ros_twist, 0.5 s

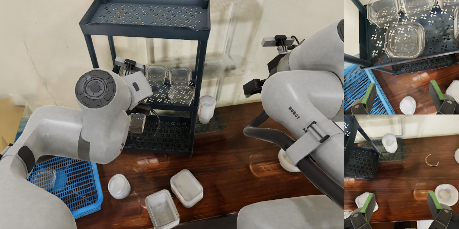R 355 -363 413, 50 2 -87, -1 -100 -3, 90. L 408 44 374, 61 -8 -79, -36 -92 -18, 91. Camera -117 -2 925, 64 -12 -76, -18 -98 0

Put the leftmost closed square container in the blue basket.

right_twist: {linear: {x: 0.000, y: 0.000, z: 0.000}, angular: {x: 0.00, y: 0.00, z: 0.00}}
right_gripper: {position: 0.090}
left_twist: {linear: {x: 0.016, y: -0.015, z: -0.006}, angular: {x: -0.04, y: -0.07, z: -0.16}}
left_gripper: {position: 0.091}
